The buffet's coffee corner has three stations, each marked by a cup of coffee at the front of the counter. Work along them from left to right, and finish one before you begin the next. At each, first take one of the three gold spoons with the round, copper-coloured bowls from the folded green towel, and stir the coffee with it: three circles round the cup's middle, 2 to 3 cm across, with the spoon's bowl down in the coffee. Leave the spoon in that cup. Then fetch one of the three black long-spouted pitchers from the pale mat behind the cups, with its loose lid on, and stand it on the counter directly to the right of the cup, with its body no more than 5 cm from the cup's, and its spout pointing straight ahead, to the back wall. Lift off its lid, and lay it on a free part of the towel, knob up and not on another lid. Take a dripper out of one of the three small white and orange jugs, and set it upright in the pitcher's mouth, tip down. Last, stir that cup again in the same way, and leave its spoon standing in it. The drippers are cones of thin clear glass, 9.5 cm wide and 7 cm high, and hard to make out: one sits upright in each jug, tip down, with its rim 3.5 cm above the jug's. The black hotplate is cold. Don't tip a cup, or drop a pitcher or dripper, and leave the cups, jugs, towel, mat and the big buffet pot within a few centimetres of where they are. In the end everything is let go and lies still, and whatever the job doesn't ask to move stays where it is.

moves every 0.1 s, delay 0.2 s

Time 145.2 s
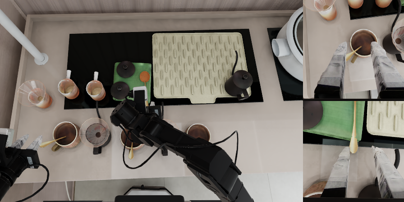C572 R502694309505572569599487507034 L423662274505567574600500493033

R497505500
R498503499
R499502499
R499501499
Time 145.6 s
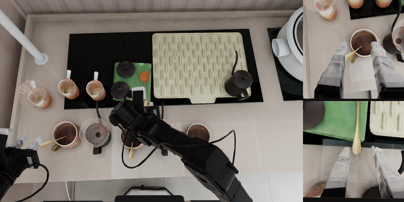C572 R501695310505572569599487507034 L423662274505567574600500493033

hold
R499501499
R499501499
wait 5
R501511501500501499500
R503521502
R504529502
R506529502499500497500
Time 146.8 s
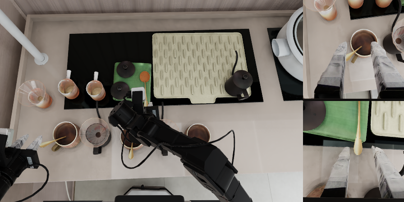C572 R500697310505571570599487506034 L423662274505567574600500493033

R505523505
R504520505
R504516505
R504512504
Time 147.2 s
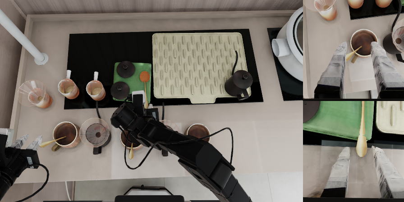C572 R501706311506571570599486505034 L423662274505567574600500493033

R502505503499500500466
R501502502499500500466
R501501501499500500479
R501501501499500500485
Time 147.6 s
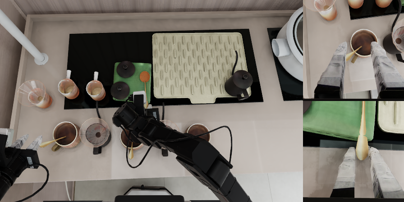C572 R502710312507571570599485505019 L423662274505567574600500493033

R501501501500500500485
R501501501500500500485
R501491500
R501480499
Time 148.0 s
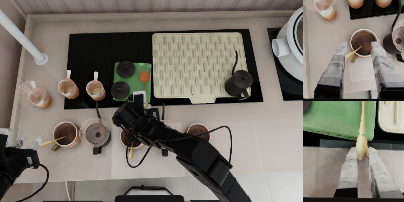C572 R502710312507571570599484505017 L423662274505567574600500493033

R500468496
R499459492
R497468494
R497483498
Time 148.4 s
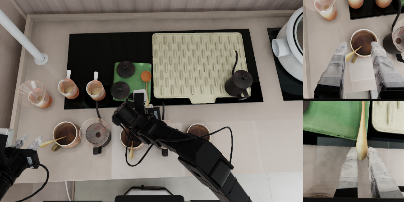C572 R503705311509573568598482506017 L423662274505567574600500493033

R499495500
hold
hold
hold
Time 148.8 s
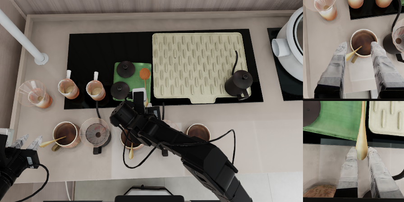C572 R502698310507572569599485506017 L423662274505567574600500493033

hold
R504490495495504504490
R508482491489507508490
R510477488487508511490
R514475489488510512490
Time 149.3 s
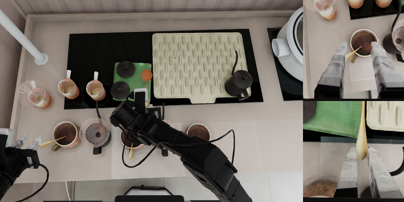C572 R503697308508576565599487503017 L423662274505567574600500493033

R516477486488509511490
R515478485488509511490
R516479484488509511490
R517480485488509511490
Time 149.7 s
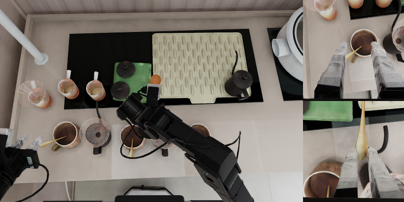C572 R508690302504587548600501491017 L423662274505567574600500493033

R518480484488510511490
R518481484488510511490
R518482483487509511490
R520483484487509511490
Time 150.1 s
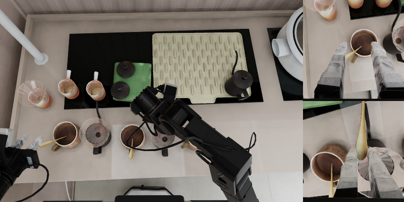C572 R515684295496595532596512476017 L423662274505567574600500493033

R521484484488510511490
R521484483488510511490
R521486482487509510490
R522487482487509510490
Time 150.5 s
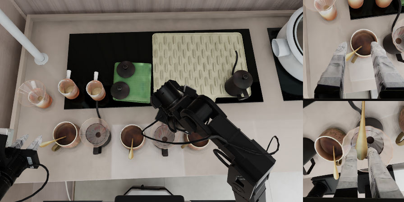C572 R521678288484597515590521461017 L423662274505567574600500493033

R523488483487510510490
R524489482487510511490
R524490483487510511490
R523492484487509510490
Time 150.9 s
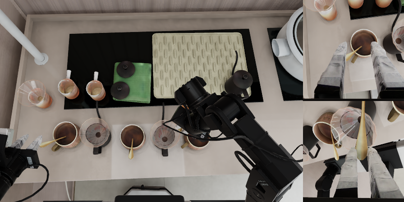C572 R529674281471596499580524446017 L423662274505567574600500493033

R515495490492506506490
R513497491494505504490
R511496490493505506490
R513496491494505506490
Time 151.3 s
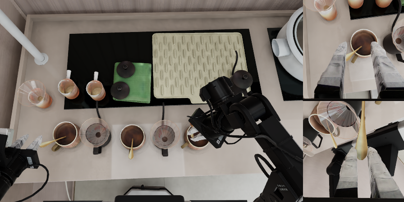C572 R536671276460591489571523434017 L423662274505567574600500493033

R511497492495504505490
R507498494497502503490
R505500496497502502490
R504501496497502503490
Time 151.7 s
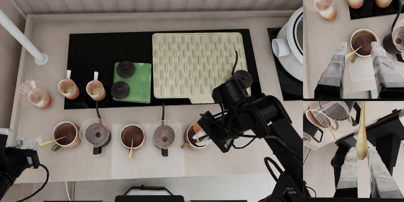C572 R540670273453587485566522428017 L423662274505567574600500493033

R505502495496503504490
R506502495497503504490
R506502496497502504490
R503500497498501502490
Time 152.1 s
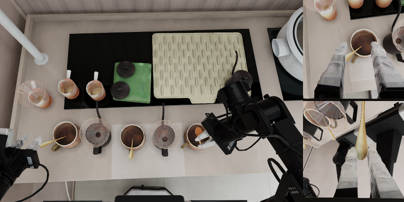C572 R542671271450585482562520425017 L423662274505567574600500493033

hold
hold
hold
R503506504497503504490
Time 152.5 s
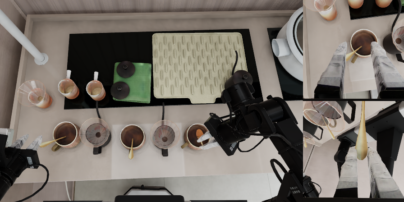C572 R543672271448583481561520423017 L423662274505567574600500493033

R506514508493505507490
R509520511491507507490
R509523511490507506490
R509523511490506507490
R510523511490506507490
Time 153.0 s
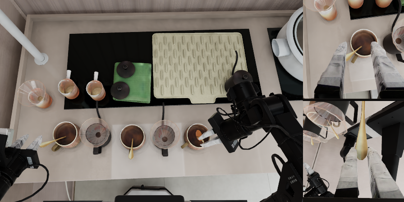C572 R545676273440576478554519418017 L423662274505567574600500493033

R505515514493504504490
R498507516497502501490
R489500511
R484499505
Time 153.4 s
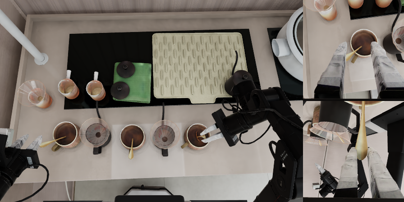C572 R548683278433570474547513413017 L423662274505567574600500493033

R484499497
R485499492
R491499486
R496498483
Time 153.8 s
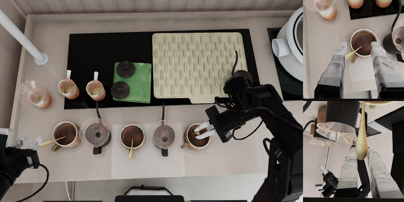C572 R543683279433570474547512412017 L423662274505567574600500493033

R503499484
R507499485
R512499491
R516499497
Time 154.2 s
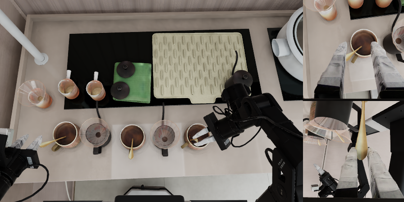C572 R542683273433570474547512413017 L423662274505567574600500493033

R515500504
R513500509
R508500515
R504501517
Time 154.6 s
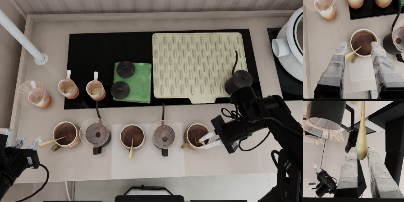C572 R547683272433569474547513413017 L423662274505567574600500493033

R496501516
R491500515
R486500509
R484501504
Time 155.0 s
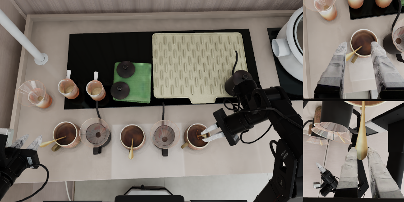C572 R548683278433569475547513413017 L423662274505567574600500493033

R484500496
R486500492
R491500486
R496498483
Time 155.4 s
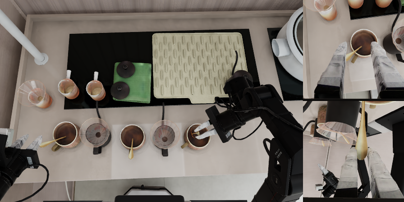C572 R543683279433570474547512412017 L423662274505567574600500493033

R503498484
R508499486
R512499492
R515499497
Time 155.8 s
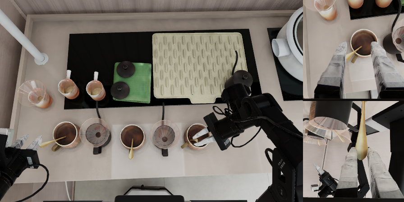C572 R542683273433570474547512413017 L423662274505567574600500493033

R515499504
R513500509
R508500514
R503501517
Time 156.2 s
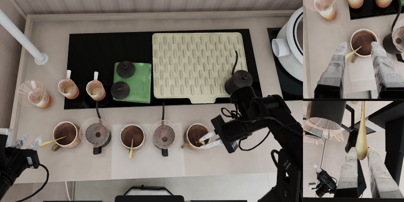C572 R547683273433569474547513413017 L423662274505567574600500493033

R496501516
R492501515
R487500508
R484500504
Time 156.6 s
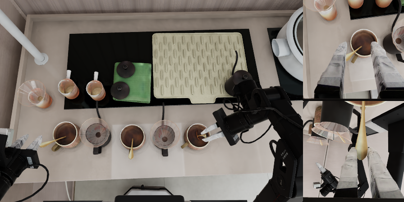C572 R548683278433569475547513413017 L423662274505567574600500493033

R484500496
R486500492
R491500486
R496498483
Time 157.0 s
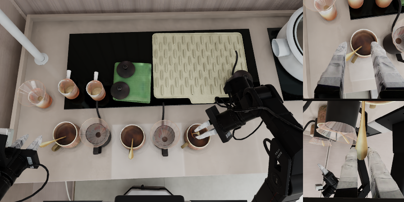C572 R543683279433570474547512412017 L423662274505567574600500493033

R503499484
R507499486
R512499492
R515499497
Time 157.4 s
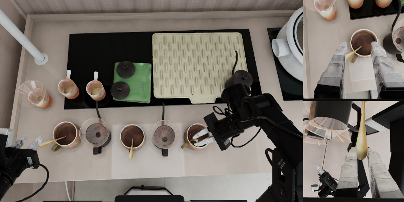C572 R542683273433570473547512413017 L423662274505567574600500493033

R515500504
R513500509
R508499514
R504501517
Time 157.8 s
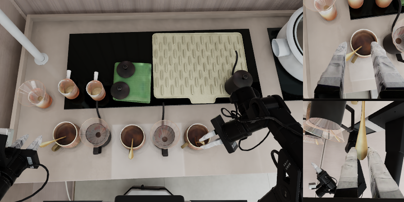C572 R547683273433569474547513413017 L423662274505567574600500493033

R497501516
R491501515
R486500509
R484500504
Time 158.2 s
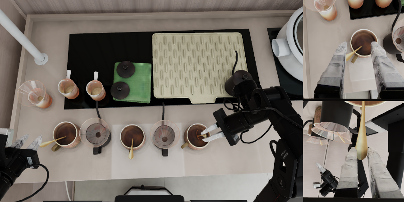C572 R548683278433569475547513413017 L423662274505567574600500493033

R491501490504494496490
R499503479507489491490
R498503479508487488490
R493502485508487488490
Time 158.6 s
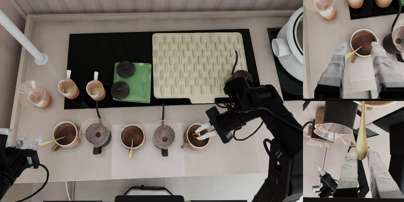C572 R544684278437573473551513415017 L423662274505567574600500493033

R490504489508486489490
R490504490508486489490
R491503490508487489490
R492504490508487488490
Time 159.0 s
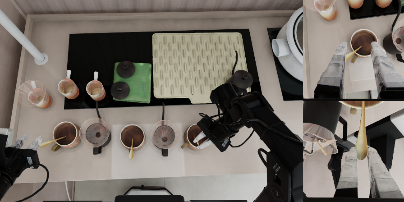C572 R543686271456585471567510427017 L423662274505567574600500493033

R493505490508487488490
R494506490508487489490
R495508491507487490490
R497508493505489491490
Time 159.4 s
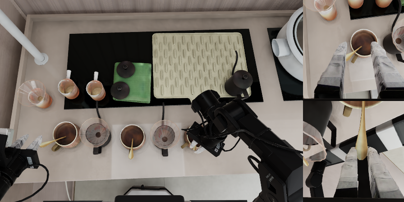C572 R541688268477594475580504441017 L423662274505567574600500493033

R498508495504492493490
R499505497502495496490
R500506498502495496490
R502507500503494494490
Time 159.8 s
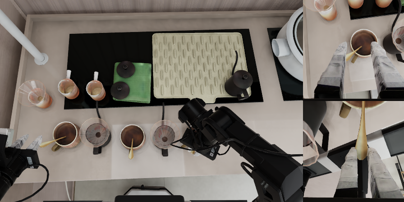C572 R540690266490598481587500451017 L423662274505567574600500493033

R501508500503493494490
R501507500503494495490
R501506500502495496490
R500504499501497498490
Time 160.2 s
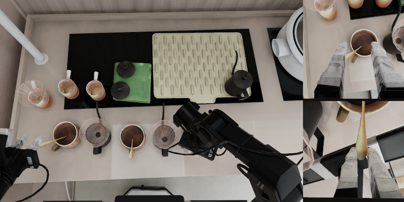C572 R541693266498599485590495457017 L423662274505567574600500493033

R500502500
hold
hold
hold
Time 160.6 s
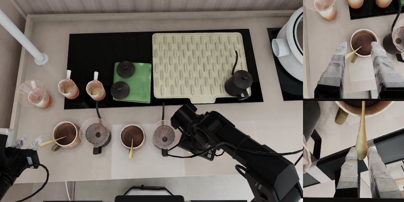C572 R541694266501599486591494460017 L423662274505567574600500493033

R500501500500499499519
R500501500500499499519
R499501500500500500515
hold
hold
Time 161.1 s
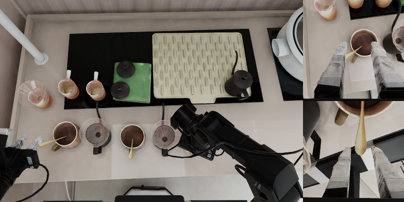C572 R541694266502599486592493460033 L423662274505567574600500493033

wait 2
R500485501
R500470503
R506469514505497501500
R513476524509494501500
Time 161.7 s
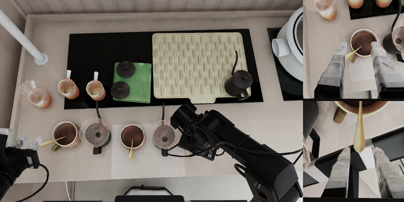C572 R542691266503599485592492461034 L423662274505567574600500493033

R521486528510494500540
R523491528510495500540
R523493528510496500540
R524494528510496500535
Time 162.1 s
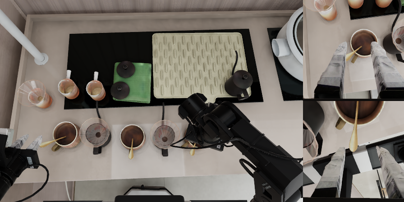C572 R547684274503600495595495469056 L423662274505567574600500493033

R524496528510495500523
R525496528510495500510
R525497527510495499500
R526498527510496499500
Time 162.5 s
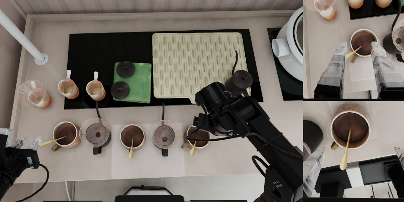C572 R555682285503600509597500478100 L423662274505567574600500493033

R525498527509496500500
R526498527509496500500
R526499527510496500500
R525499526509495500500
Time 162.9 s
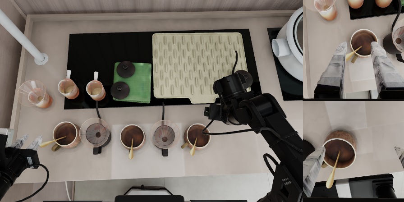C572 R564681297502597522599501486100 L423662274505567574600500493033

R525499525509495500500
R525499526509495500500
R525499526509496500500
R525498527510496500500
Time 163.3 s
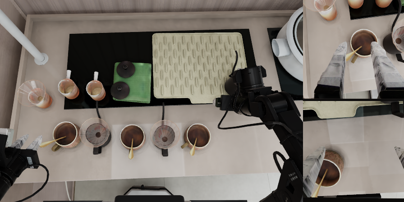C572 R573681308500594535600502496101 L423662274505567574600500493033

R525499526509495500500
R524501524508495499500
R516502516505498499500
R513502513504498500500
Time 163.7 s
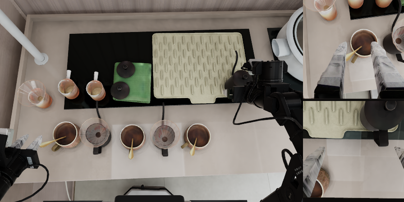C572 R581680318496588547600502505101 L423662274505567574600500493033

R512501513504497500500
R514501513504498500500
R511501510503498500500
R507500507
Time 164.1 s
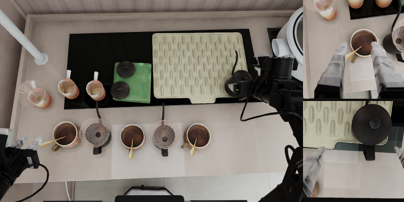C572 R586680324495585552600500509101 L423662274505567574600500493033

R506500506502500500500
R506499506502499500500
R507500506502499500500
R507501506502499500500
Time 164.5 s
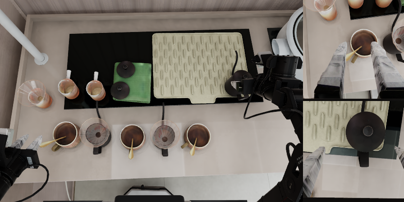C572 R588680326494583555599500511101 L423662274505567574600500493033

R507500507502499500500
R505500505
R503500503
R502500501
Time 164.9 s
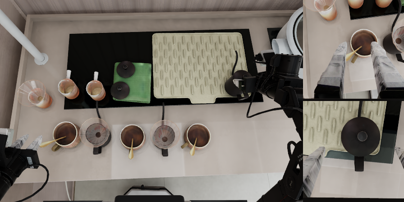C572 R590680329493582557599500513101 L423662274505567574600500493033

hold
hold
hold
hold
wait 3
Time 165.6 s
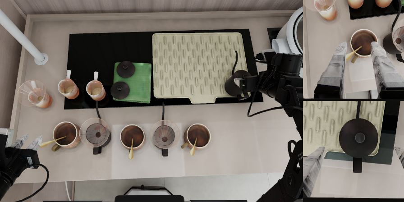C572 R591680329493582557599500513101 L423662274505567574600500493033

R499510502
R499520505
R499530505
R499534504
R498533504499500501500
R498531503
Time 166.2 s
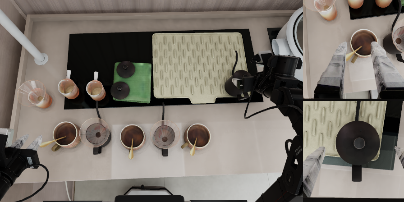C572 R591687332493581558599499513101 L423662274505567574600500493033

R497526502
R497522502
R497516502
R498512501
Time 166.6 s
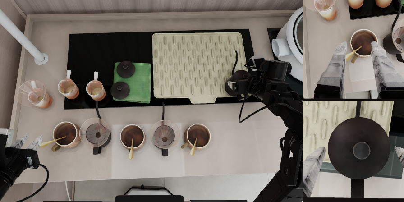C572 R591697333493581558599500513101 L423662274505567574600500493033

R498506500500501500460
R498503499500501500460
R497501499500500500460
R499501499500500500460
